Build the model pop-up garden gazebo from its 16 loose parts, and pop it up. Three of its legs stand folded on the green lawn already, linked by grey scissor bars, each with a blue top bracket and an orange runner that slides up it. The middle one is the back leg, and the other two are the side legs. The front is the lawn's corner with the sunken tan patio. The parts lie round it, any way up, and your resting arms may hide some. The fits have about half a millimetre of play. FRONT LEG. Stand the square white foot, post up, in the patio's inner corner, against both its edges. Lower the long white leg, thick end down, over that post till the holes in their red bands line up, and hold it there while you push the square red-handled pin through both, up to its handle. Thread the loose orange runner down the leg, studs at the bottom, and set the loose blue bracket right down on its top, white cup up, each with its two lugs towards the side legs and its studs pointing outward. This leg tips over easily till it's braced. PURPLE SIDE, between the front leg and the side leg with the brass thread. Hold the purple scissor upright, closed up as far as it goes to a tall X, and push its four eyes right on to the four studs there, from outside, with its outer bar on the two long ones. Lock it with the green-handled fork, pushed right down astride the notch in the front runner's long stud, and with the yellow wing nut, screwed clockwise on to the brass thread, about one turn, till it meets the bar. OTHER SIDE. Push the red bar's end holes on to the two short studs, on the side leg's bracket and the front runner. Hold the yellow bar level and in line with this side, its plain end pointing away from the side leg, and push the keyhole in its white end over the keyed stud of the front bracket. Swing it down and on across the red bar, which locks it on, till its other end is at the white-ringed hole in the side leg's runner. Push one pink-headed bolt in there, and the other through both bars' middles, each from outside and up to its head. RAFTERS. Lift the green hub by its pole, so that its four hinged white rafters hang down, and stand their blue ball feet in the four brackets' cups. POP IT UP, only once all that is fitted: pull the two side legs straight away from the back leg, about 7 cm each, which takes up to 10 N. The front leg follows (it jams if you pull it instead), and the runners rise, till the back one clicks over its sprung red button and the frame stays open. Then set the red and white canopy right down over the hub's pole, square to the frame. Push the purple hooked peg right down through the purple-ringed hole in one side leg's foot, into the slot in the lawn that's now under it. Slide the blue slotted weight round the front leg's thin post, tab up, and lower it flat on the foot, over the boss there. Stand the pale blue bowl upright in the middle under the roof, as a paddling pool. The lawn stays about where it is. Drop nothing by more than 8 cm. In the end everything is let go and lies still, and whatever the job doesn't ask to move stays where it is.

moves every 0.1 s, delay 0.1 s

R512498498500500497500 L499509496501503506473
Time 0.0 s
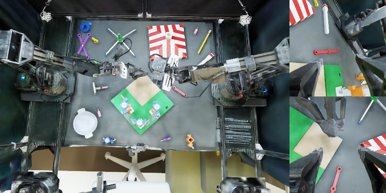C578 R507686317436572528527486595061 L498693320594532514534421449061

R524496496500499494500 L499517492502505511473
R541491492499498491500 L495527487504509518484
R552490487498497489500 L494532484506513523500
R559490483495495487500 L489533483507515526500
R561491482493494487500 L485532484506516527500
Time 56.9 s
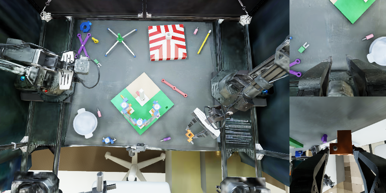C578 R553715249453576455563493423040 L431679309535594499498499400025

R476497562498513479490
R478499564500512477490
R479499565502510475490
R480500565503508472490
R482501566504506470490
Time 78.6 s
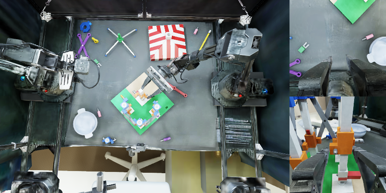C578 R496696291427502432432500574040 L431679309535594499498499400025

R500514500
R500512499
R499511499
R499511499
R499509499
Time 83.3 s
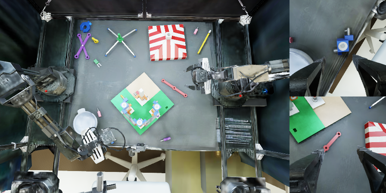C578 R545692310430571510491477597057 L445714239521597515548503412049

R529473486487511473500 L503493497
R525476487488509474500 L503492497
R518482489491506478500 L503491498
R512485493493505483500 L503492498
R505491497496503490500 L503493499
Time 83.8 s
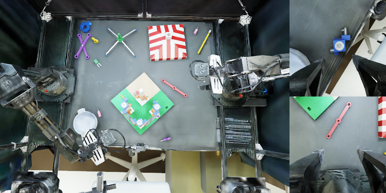C578 R556682305461592503501497600057 L446714237522596514549502413049

R501495499499501495500 L502493499
R498498501 L502494500
R498499501 L501495499
R497498501 L500497500
R497499501
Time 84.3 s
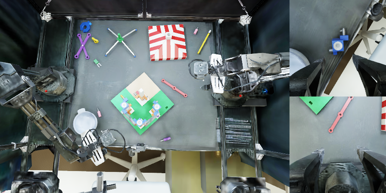C578 R558681305466594501503499600057 L446712237523596513549500413049

R497499502
hold
hold
hold
hold
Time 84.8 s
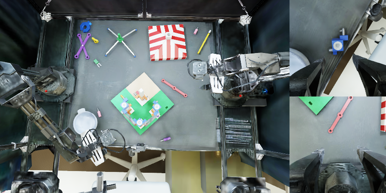C578 R557680305467594502502499600057 L446712237524596513549500413049

L501507501
L503513502
L504524505
L505534508502499500500
L505536510503499501500
L504531509
L502528509502499502500
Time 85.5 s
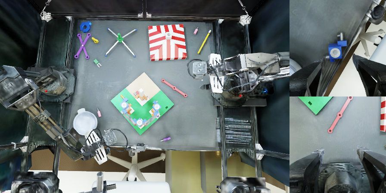C578 R557680305467594502502499600057 L449719237526596512549498413049

L501526509502499502500
L499519509502499502500
L498513507
L498510506502499502500
L498510506502499502500
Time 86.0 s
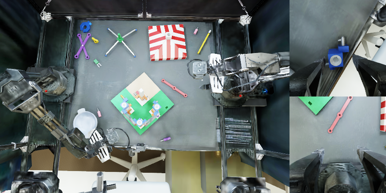C578 R557680305467594502502499600057 L450724237526596512549497413049

L498510507503499502500
L498509507502499502500
L498507505
L498504503
L498503501
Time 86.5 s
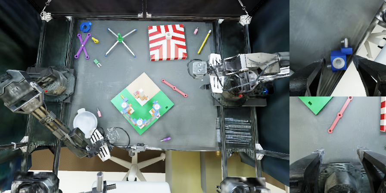C578 R557680305467594502502499600057 L450726239524596513550499413049

L498502502
L498503502
L498502501
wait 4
L499502501
hold
hold
L499501501501500500460
L499501500501500500460
L499501501501500500464
L499501501501500500474
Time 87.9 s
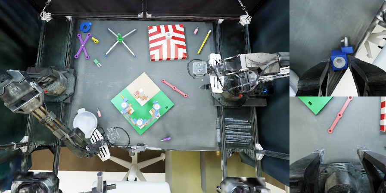C578 R557680305467594502502499600057 L450726239524596513550499413026

L499501501501500500474
L499501501500501500474
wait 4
L500493500
L500485500
L503469503
L508452503498500499490
L517437507496499497490
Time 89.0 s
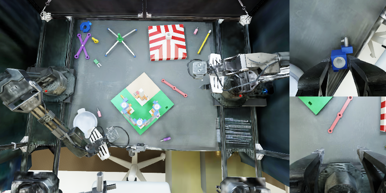C578 R557680305467594502502499600057 L449723241522596516549503413026

L522431513496499496490
L526426519495498495490
L528425522495498494490
L529423525495499494490
L528422525495499493490
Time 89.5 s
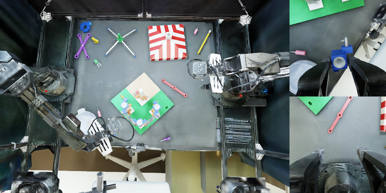C578 R557680305467594502502499600057 L457697250524596514551499414026

L527422526495499493490
L527422526495499492490
L530426531495498493490
L533430536496496494490
L539445545499494497490
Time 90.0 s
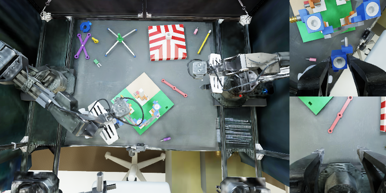C578 R557680305467594502502499600057 L469669263529595510553493415026

L543460551501493500490
L544480555502492503490
L544490555502492504490
L537499546501494503490
L529506536500495502490
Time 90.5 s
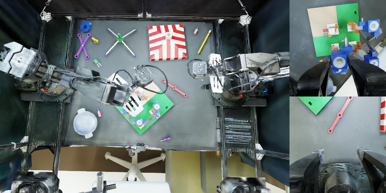C578 R557680305467594502502499600057 L487659286523596516563498422026

L518506520
L510505509
L506499501500501497490
L503498498500502498490
L502495498
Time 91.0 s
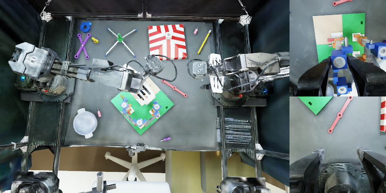C578 R557680305467594502502499600057 L493664294520596517566500425026

L501494498
L501495498
L501495498
L501494498
L500495499
L500495499
L500495499
L500496499
L500496498
L500496499
L500496500
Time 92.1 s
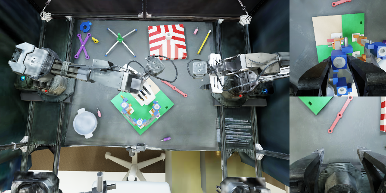C578 R557680305467594502502499600057 L494664294520596517565500424026

L500498501
L500498501
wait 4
L501503501
L500506500500500499490
L500506500
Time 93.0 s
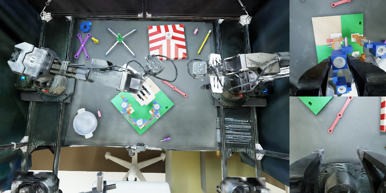C578 R557680305467594502502499600057 L494663294522596517565499424026

L499509501
L499511501501500500490
L498511500
L498508500
L497505499
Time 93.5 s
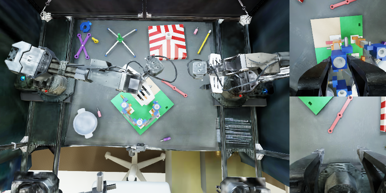C578 R557680305467594502502499600057 L495665294524595517564498423026

L497505499
L498505499
L499503499
L499502500
L499502499
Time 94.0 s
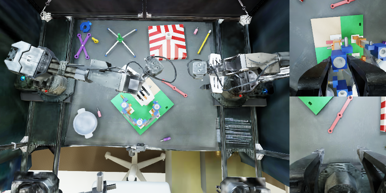C578 R557680305467594502502499600057 L494666294524596518564498423026

L499502499
hold
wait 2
L500502501
L500504501
L500506500
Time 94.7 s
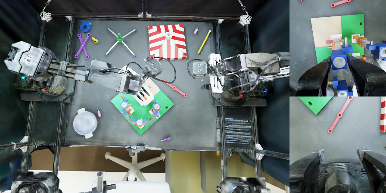C578 R557680305467594502502499600057 L494667294523596518564499423026

L500506500501500500490
L500507500
L500507500
L500506499
L500505500
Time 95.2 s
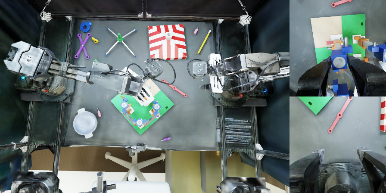C578 R557680305467594502502499600057 L494670294523596519565500424026

L500506500
L500505500
L500505500
L500506500
L500505500
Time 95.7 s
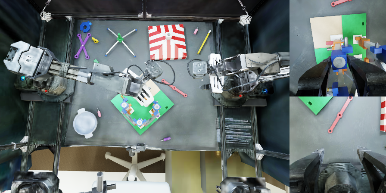C578 R557680305467594502502499600057 L494673294523596519564500424026

L500502500
L500502500
hold
hold
L500502499
L499502500
L499502500
L500502499
L500502500
L500500500
L500500500
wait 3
L501500501500500500518
L501500500500500499518
L501500500500500500515
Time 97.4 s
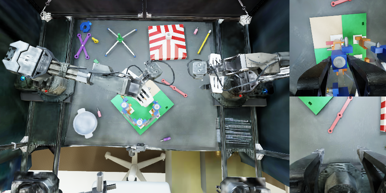C578 R557680305467594502502499600057 L494673294523595519564499423034

hold
hold
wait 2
L499492499
L497485497
L485476506
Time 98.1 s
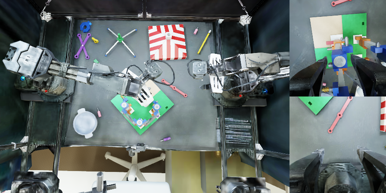C578 R557680305467594502502499600057 L493672294523596519565500424043

L473471514499500500500
L459474530
L449485543498499500500
L446501552497497500500
L444512552497496500500
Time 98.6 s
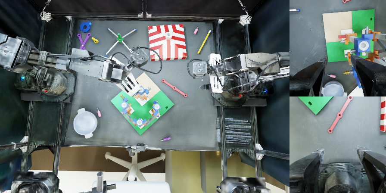C578 R557680305467594502502499600057 L479664303522596517565499424043

L446524550497494502500
L448532546497493503500
L449538545497491504500
L450541543497490504500
L450543543496488505500
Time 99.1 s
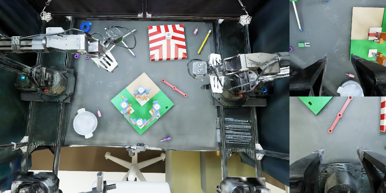C578 R557680305467594502502499600057 L457674325518597515572497431043

L451542543496486504500
L450543543495484504500
L450543542495482504500
L450543542494480504500
L450543541494478504500
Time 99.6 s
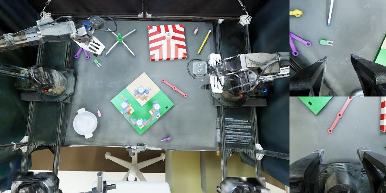C578 R557680305467594502502499600057 L437691345510599513586498450043

L449544541493476504500
L449545540492475504500
L452543536492477504500
L456540532492479503500
L465532523493484502500
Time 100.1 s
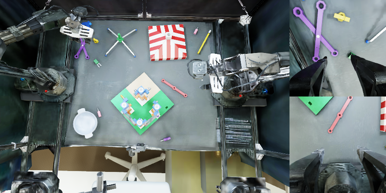C578 R557680305467594502502499600057 L416708365502600507599499483043

L471526515494487501500
L484517506496493500500
L492511499497497500500
L496507496
L497506495
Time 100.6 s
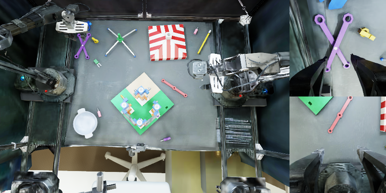C578 R557680305467594502502499600057 L408714372501600503600499497043

L498505495
L498504496
L498503498
L499502499
hold
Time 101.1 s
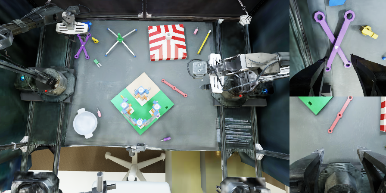C578 R557680305467594502502499600057 L407716371501600501600499497043

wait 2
L499507499
L497514499
L497523499501500501500
L498529500
L498528500
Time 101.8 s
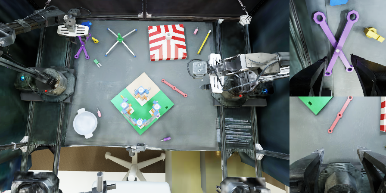C578 R557680305467594502502499600057 L406722370501600502600500497043

L499524499
L500517500
L500512500
L499507499
L499503500
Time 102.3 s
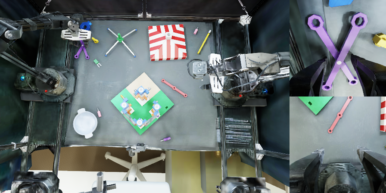C578 R557680305467594502502499600057 L406730370500600502600500497043

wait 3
L499500500
hold
L499500500500499500460
L500500500500499500460
L500500500500499500471
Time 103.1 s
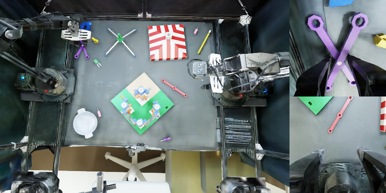C578 R557680305467594502502499600057 L406730370500600502600500497024

L500500500500500500481
L499500499500500500481
L500500499500499500481
hold
hold
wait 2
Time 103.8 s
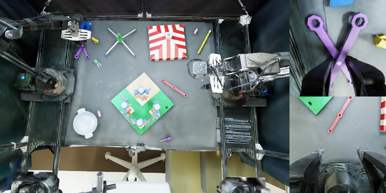C578 R557680305467594502502499600057 L406730370500600502600500498019

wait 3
R493503503502500506479 L501493500
R486505505505499513479 L502485500
R474507509509497522488 L512473492501506499490
R466508509511494528500 L523463486504512497490
R459508508512491531500 L537464474506521495490
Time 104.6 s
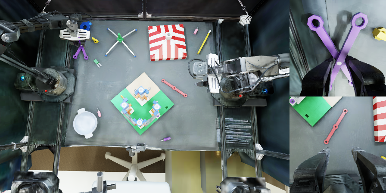C578 R551682308451587508502492600037 L407726368500600501600500495019

R455507506511489532500 L545468465507526494490
R453505498509486529500 L546476457507530494490
R453505494507485526500 L545479455509532493490
R453505488502483521500 L538483461512531491490
R454505482499479518500 L533485467514530488490
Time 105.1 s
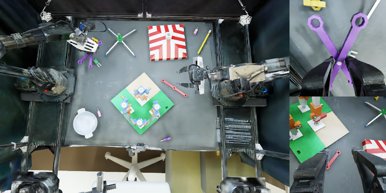C578 R530684308417556505490476597037 L425714351512599510590494456019

R454505481493478515500 L526488476516527486490
R455505480490476513500 L522490482517526485490
R455501480485473511500 L520491485518525484490
R456500480482472510500 L520491485518525483490
R460501482480472508500 L521491484517525482490
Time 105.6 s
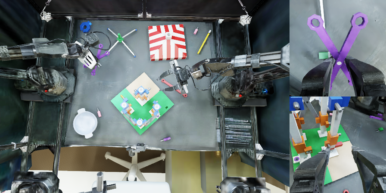C578 R510687300412536468461485591037 L435710341539589524564492424019

R463501481480472507500 L522491483516525481490
R468500481485479506500 L523490481515526481490
R472500481490486505500 L524489479514526481490
R480499483495493503500 L527488476513527481490
R486497483497496502500 L528487474513527481490
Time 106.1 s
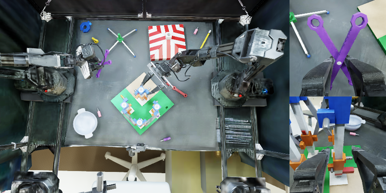C578 R495690293425519436435500576037 L444705334571567521531498405019

R492494490 L529487471510528482490
R496493494 L530487468508528482490
R499493497 L530487466504530483490
R500492498 L530487465501530483490
R500492498 L529487466496529484490
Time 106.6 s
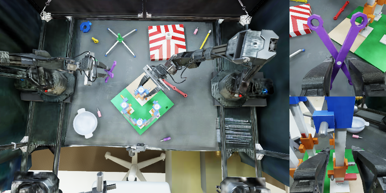C578 R492691291427518434433501575037 L457700320590544493489508401019

R500492497 L532483467493529483490
R500492498 L530482470491529483490
R500492497 L528483472489529484490
R500494500 L525484475488528484490
R500496499 L524485476487528484490
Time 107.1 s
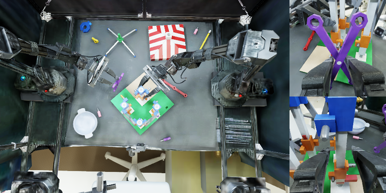C578 R492690290427517434433501575037 L468695306584520450449502414019

R500498500 L523487476489524486490
L524490476491520488490
L519493479495513491490
L515494482498508494490
L509495490499503496490
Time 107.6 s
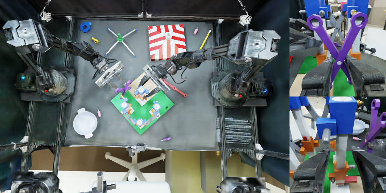C578 R492689290427516434433501575037 L476693296567500426426499433019

L506495495500501497490
L504495498
L504495499
L504495499
L504495499
